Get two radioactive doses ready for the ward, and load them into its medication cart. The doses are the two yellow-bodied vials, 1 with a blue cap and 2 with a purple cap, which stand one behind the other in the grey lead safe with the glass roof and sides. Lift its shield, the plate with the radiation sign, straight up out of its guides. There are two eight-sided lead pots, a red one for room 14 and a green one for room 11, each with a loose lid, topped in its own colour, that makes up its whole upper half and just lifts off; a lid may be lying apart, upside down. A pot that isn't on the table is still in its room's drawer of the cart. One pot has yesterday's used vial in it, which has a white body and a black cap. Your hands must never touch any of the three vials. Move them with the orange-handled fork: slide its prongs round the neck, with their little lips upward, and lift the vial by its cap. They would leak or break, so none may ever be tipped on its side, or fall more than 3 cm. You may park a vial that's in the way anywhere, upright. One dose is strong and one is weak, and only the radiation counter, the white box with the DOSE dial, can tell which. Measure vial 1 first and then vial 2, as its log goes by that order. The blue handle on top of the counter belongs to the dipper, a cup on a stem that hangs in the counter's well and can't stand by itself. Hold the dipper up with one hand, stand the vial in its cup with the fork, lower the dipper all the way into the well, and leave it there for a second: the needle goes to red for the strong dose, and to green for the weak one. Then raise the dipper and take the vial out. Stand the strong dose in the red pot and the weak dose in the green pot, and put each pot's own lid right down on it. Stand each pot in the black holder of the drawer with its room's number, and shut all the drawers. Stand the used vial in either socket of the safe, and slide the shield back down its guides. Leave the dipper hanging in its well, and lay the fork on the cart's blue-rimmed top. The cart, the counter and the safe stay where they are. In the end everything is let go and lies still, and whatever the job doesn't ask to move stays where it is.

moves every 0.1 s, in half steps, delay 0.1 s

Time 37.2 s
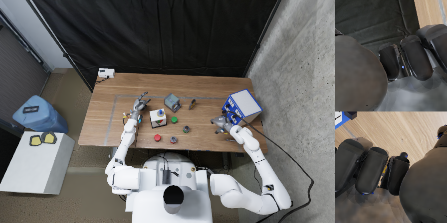C562 R589791373515599505520502402061e633736257 L466789434592480535477546586096e425772296

R579518486498512506500
R554512489499508504500
R553516491499508504500
R561520492500510504500
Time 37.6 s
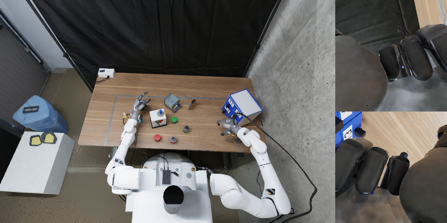C562 R601794371512599504515502401061e631737252 L466789434592480535477546586096e425772296

R577524489498514506500e488518482
R553518491499508504500e489516489
R553516497500508504500
R559520497500510504500
